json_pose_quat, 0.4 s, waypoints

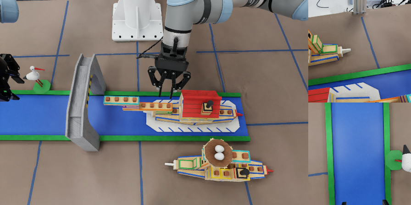R 510 -395 216, -1 1 -100, -100 7 1, 57. L 540 81 197, 48 -11 -87, -23 -97 -1, 34. Camera 845 -9 791, -42 7 -91, 8 100 5
{"right": {"position": [0.510, -0.395, 0.216], "rotation": [0.001, -0.680, 0.733, 0.005], "gripper": 0.057}, "left": {"position": [0.540, 0.081, 0.197], "rotation": [0.026, 0.961, -0.111, 0.253], "gripper": 0.034}}

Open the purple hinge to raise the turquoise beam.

{"left": {"position": [0.537, 0.047, 0.178], "rotation": [0.120, 0.847, -0.469, 0.221]}}
